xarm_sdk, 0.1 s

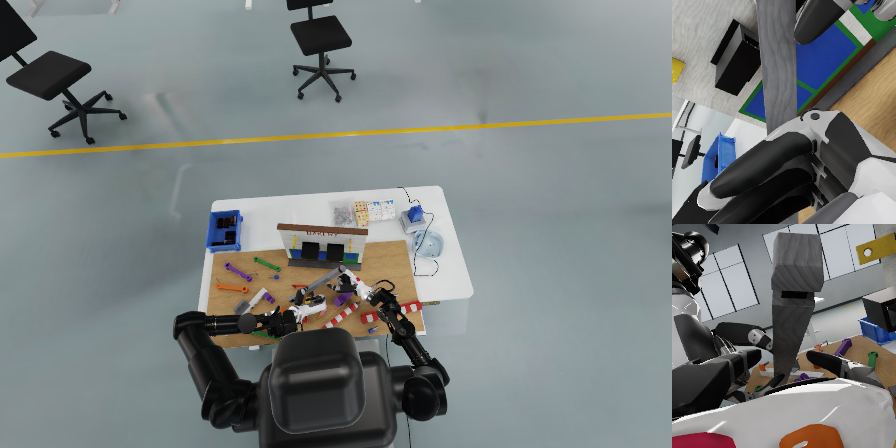R 383 -3 198, -2 99 14, 95 6 -31, 36, tips -25 116 190, -27 172 197, -32 130 140, -50 131 137, -69 135 136. L 363 73 159, 93 8 -36, -25 -58 -77, 20, tips 25 126 189, 26 168 194, 33 132 138, 50 134 137, 68 137 134. Camera 8 -25 1314, 49 -1 -87, -2 -100 0
right.set_servo_cartesian([383.0, -2.9, 198.0, -66.5, -70.1, -21.2])
right.set_gripper_position(308)
right.move_thumb(-25.1, 116.3, 189.7)
right.move_index(-26.8, 171.7, 196.7)
right.move_middle(-32.5, 129.8, 140.0)
right.move_ring(-50.0, 130.8, 137.4)
right.move_little(-69.3, 135.4, 136.0)
left.set_servo_cartesian([363.2, 72.8, 159.1, -114.9, -31.5, -71.2])
left.set_gripper_position(166)
left.move_thumb(24.5, 126.1, 188.9)
left.move_index(25.7, 167.8, 193.8)
left.move_middle(32.8, 132.1, 138.5)
left.move_ring(49.8, 134.0, 136.9)
left.move_little(68.3, 136.7, 134.5)

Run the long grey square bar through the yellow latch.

right.set_servo_cartesian([382.6, 4.8, 197.8, -66.7, -69.9, -20.9])
right.set_gripper_position(288)
left.set_servo_cartesian([363.2, 72.8, 159.1, -114.8, -31.6, -71.3])
left.set_gripper_position(0)
left.move_thumb(24.5, 125.9, 189.0)
